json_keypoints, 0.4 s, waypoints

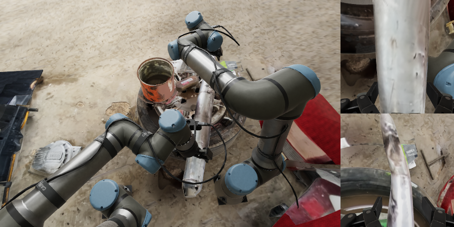R 637 -284 248, 10 -43 -90, -29 -87 39, 75. L 91 -106 242, -11 -33 -94, -30 -89 35, 88. Camera -160 11 1053, 51 -3 -86, -10 -99 -2
{"right": {"points": [624.2, -232.1, 355.3, 650.8, -242.5, 229.4, 622.7, -325.8, 266.4]}, "left": {"points": [103.5, -66.9, 355.0, 74.7, -154.2, 261.0, 107.1, -58.5, 223.8]}}

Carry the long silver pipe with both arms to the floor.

{"right": {"points": [625.4, -236.7, 345.9, 645.7, -265.8, 228.2, 629.8, -312.6, 249.3]}, "left": {"points": [103.1, -69.9, 345.6, 80.1, -138.1, 244.2, 99.7, -80.1, 221.7]}}
